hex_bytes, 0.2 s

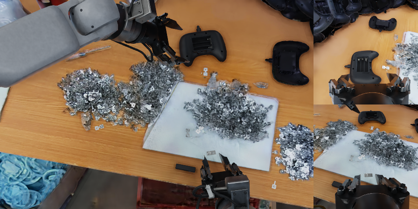R 133 1007 189, -10 73 67, 99 0 15, 34. L 68 976 466, 65 75 13, 17 2 -98, 87. Camera 1038, 0 95 30, 100 0 0

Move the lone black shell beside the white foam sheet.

8008008008008008009D881E7AF84A7B57DE834001
